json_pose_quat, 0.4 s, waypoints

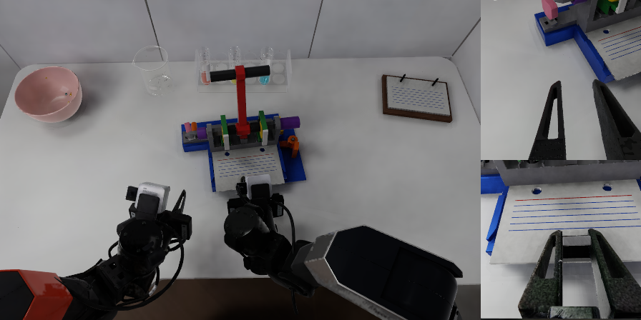R 351 -8 50, 93 11 -35, 12 -99 0, 19. L 299 137 106, 91 -23 -35, -24 -97 0, 24. Camera 68 17 696, 46 -1 -89, -1 -100 0
{"right": {"position": [0.351, -0.008, 0.050], "rotation": [0.031, -0.821, -0.049, -0.568], "gripper": 0.019}, "left": {"position": [0.299, 0.137, 0.106], "rotation": [0.068, 0.815, -0.102, 0.567], "gripper": 0.024}}

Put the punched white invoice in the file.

{"right": {"position": [0.340, -0.008, 0.051], "rotation": [0.033, -0.820, -0.048, -0.570], "gripper": 0.010}, "left": {"rotation": [0.068, 0.815, -0.102, 0.566]}}
